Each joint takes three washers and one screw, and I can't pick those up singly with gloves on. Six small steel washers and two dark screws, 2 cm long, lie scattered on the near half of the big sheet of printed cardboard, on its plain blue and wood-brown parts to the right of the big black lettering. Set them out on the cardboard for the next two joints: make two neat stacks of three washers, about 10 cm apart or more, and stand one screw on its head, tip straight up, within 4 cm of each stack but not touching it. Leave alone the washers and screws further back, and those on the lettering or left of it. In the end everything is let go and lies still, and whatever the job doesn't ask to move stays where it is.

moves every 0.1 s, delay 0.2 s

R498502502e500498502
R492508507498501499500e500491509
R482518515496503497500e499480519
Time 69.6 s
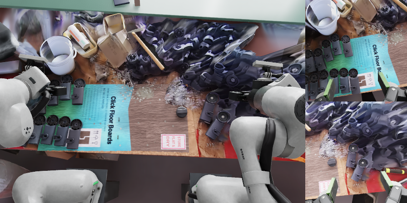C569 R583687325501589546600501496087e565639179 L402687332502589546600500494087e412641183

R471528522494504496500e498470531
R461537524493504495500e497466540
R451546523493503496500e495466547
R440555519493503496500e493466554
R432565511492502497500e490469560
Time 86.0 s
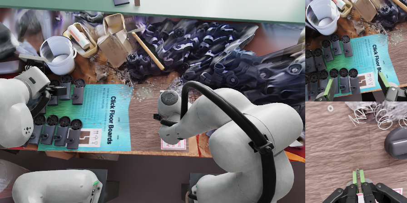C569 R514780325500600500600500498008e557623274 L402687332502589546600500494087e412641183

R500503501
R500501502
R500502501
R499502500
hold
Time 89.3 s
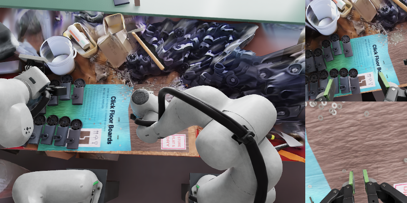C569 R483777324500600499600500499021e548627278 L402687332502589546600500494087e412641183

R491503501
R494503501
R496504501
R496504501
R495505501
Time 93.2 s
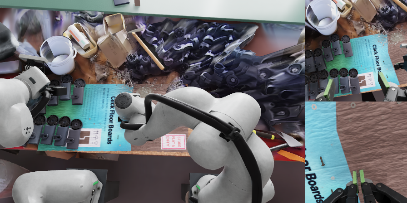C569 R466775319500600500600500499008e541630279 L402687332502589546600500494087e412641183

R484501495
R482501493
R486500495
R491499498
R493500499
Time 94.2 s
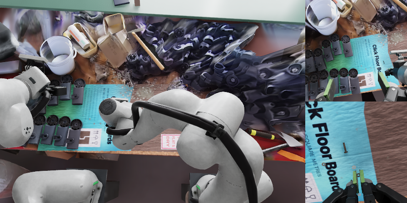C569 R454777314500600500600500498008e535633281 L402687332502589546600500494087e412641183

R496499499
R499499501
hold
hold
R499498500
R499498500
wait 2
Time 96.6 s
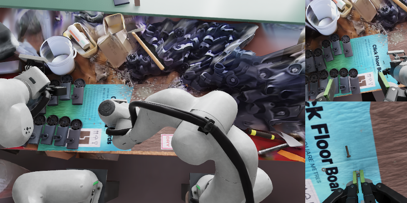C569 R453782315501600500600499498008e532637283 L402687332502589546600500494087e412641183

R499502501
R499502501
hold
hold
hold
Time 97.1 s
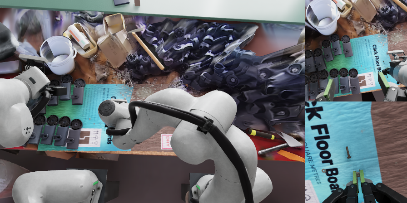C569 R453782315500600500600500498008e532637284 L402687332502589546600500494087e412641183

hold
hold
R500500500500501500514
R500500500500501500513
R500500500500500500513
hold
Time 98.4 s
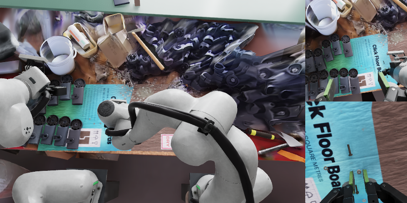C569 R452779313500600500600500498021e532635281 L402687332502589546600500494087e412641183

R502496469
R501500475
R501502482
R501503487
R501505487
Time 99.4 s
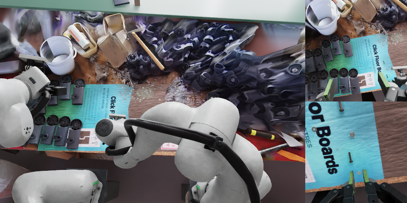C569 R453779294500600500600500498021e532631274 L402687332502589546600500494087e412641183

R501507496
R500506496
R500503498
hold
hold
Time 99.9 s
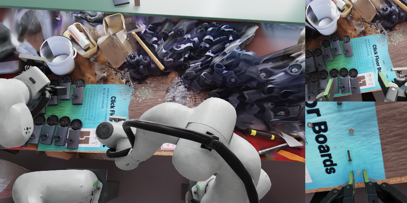C569 R453781292500600500600500498021e531632275 L402687332502589546600500494087e412641183

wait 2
R500502500
R501504500
R501505500
R500504500
R499502500
R499502500
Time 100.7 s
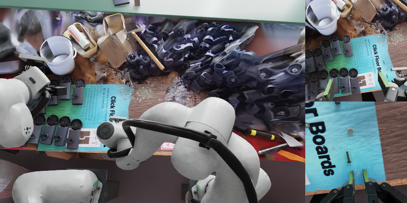C569 R453783293500600500600500498021e530633275 L402687332502589546600500494087e412641183

R500500500
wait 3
R500500500500500500478
R500501500500500500478
R501501500500500500482
R501501500500500500492
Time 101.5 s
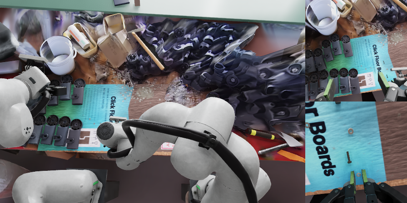C569 R453783293500600500600500498008e530632275 L402687332502589546600500494087e412641183

R501501500500500500492
R501501500500500500492
R501495501
R500489502
R500482508
R500479513
R500485523
R498491527
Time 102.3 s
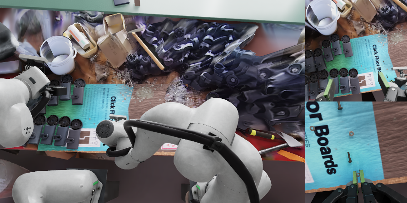C569 R453777296500600500600500498008e532631275 L402687332502589546600500494087e412641183

R498496521
R498499515
R498500513
R498500515
R498501513
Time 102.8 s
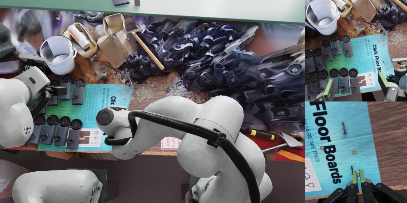C569 R453775306500600500600500498008e534631277 L402687332502589546600500494087e412641183

R498500507
R498500506
R499500507
R499501508
R499501508
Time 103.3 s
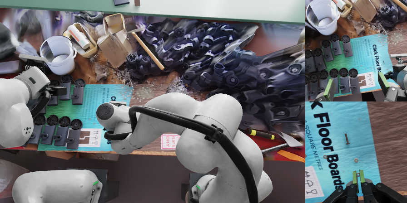C569 R453776311500600500600500498008e534633279 L402687332502589546600500494087e412641183

R499501507
R499500505
R499499502
R498499500
R499499500
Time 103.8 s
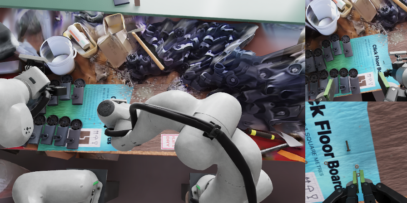C569 R453777313500600500600500498008e534634281 L402687332502589546600500494087e412641183

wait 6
R499503502
R499506504
R499508505
R499506504
R499505502
R499506501
R499506501
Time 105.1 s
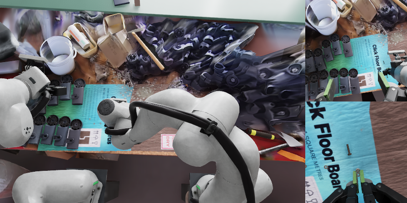C569 R453779315500600500600500498008e533636282 L402687332502589546600500494087e412641183

R499505500
R500502500
R500502500
hold
hold
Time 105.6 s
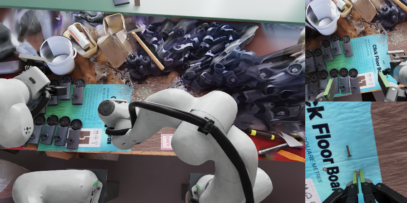C569 R453781315500600500600500498008e532637283 L402687332502589546600500494087e412641183

hold
hold
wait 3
R500500500500500500514
R500500500500500500513
R500500500500500500513
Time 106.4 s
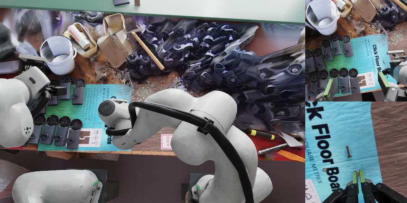C569 R453781315500600500600500498009e532637283 L402687332502589546600500494087e412641183

hold
hold
hold
R499489499497500500500
R499477497495500500500
R499472494489499499500
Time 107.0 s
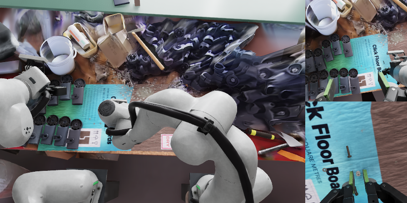C569 R452781315500600499600500498021e533637284 L402687332502589546600500494087e412641183

R499478490484498499500
R495491487480497500500
R495498489480498501500
R495504487482498500500
R495506489485498500500
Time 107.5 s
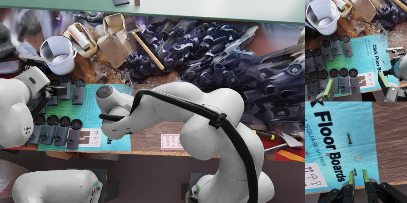C569 R452773310501596473600499500021e537638288 L402687332502589546600500494087e412641183

R495505491489498500500
R497504494493499501500
R499503496495500500500
R499505496496500500500
R497506497496499500500
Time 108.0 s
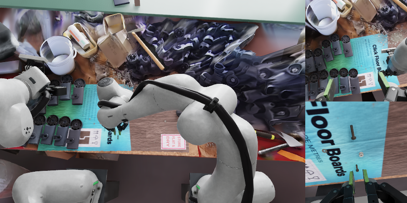C569 R450776307501590457600499502021e537646295 L402687332502589546600500494087e412641183

R497506497496499501500
R498503498497499500500
hold
hold
hold
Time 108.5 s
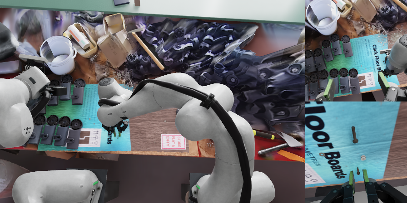C569 R450779305502588453600499503021e537649298 L402687332502589546600500494087e412641183

hold
hold
R500502498
R501504497499501501500
R500506497
R500507499
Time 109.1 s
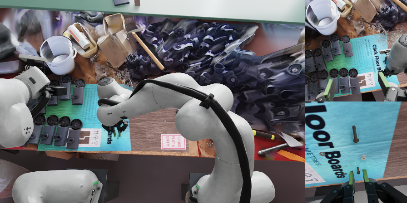C569 R450779305502588452600499503021e536649298 L402687332502589546600500494087e412641183

R499505500
R499504500
R499503501
R499504501
R499504501
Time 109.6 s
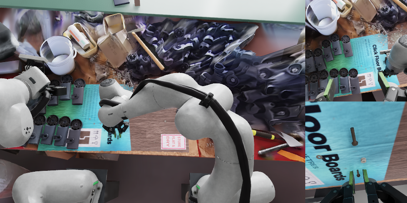C569 R450781304501588452600500502021e536650299 L402687332502589546600500494087e412641183

R499503500
R499503500
R499503500
R499504501
R499504501
R500500500
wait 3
R500500500500500500478
R500500500500500500478
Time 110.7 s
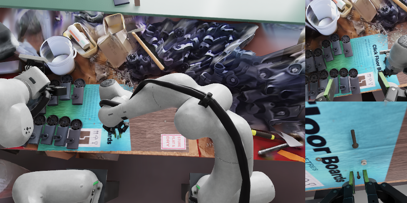C569 R450782305501588452600500502021e536651299 L402687332502589546600500494087e412641183

R500501500500500500482
R500501500500500500492
hold
hold
R500493500503500500500
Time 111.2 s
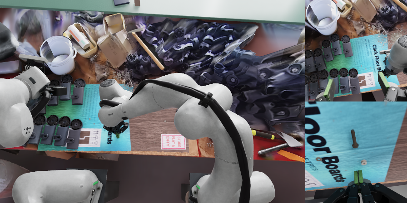C569 R450782304501588452600500502003e536649297 L402687332502589546600500494087e412641183

R501485501506499500497
R502479500512498500497
R503481500516498500497
R504488500519498501497
R505491501519498501497
R505492502518499501497
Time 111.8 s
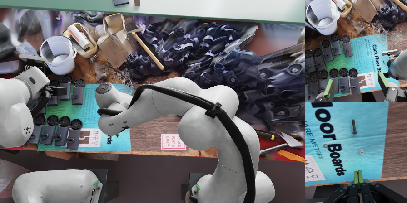C569 R450774305502596472600500506003e537639288 L402687332502589546600500494087e412641183

R504492502518499501497
R503494503519498502497
R504495503519498502497
R504496502518498502497
R504495503518498502497
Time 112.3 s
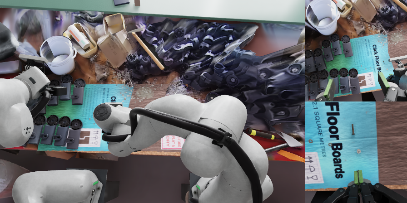C569 R452770306499600505600500510003e536629274 L402687332502589546600500494087e412641183

R503496504519498502497
R504497504519498503497
R503498504519498503497
R503498504519499504497
R502498504519499504497
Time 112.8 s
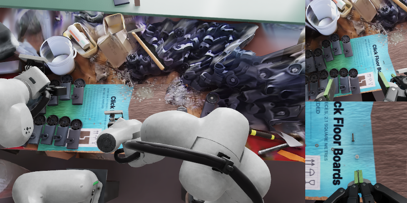C569 R454769307495593536599500515003e533626264 L402687332502589546600500494087e412641183

R502498503519498503497
R503498504519498503497
R502499503519498504497
R502502503518498505497
R502503503518498505497
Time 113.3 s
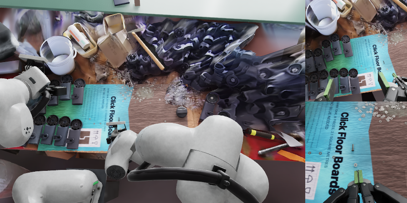C569 R456768308488575565598499518003e529626259 L402687332502589546600500494087e412641183

R502504503518498504497
R502505501518498504497
R501508502518498505497
R501509503517498505497
R500507502511499503497
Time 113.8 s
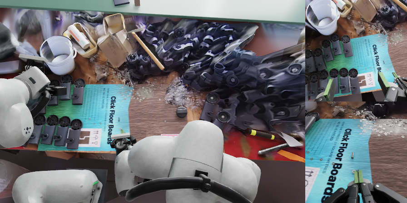C569 R457771309481550584597499523003e521631259 L402687332502589546600500494087e412641183

R500505503504501502497
R498503503502500501497
R498504499
R501508501503500501497
R500505503e499515522
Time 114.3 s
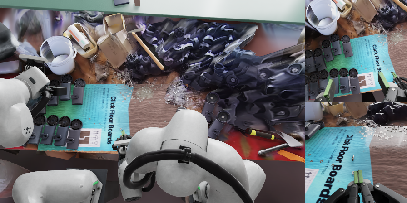C569 R458775309478540589597500524003e517639269 L402687332502589546600500494087e412641183

R500504501502500501497
R499502501
R498498500
hold
hold
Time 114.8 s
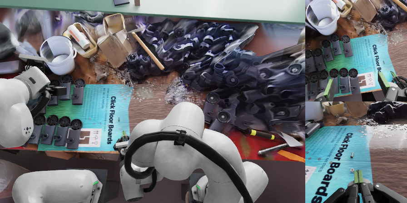C569 R457777310477538590597501524003e516643276 L402687332502589546600500494087e412641183

hold
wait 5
R500502500
R500504500
R500505500
R499504500e502511516
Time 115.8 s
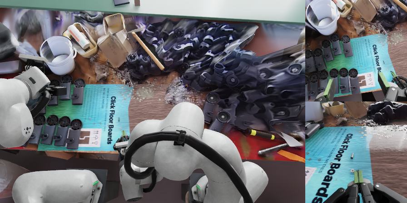C569 R458778310478538590597500524003e517644277 L402687332502589546600500494087e412641183

R499503501e505511519
R500503501
R500503501
R498501498e503509512
R499502499e505511517
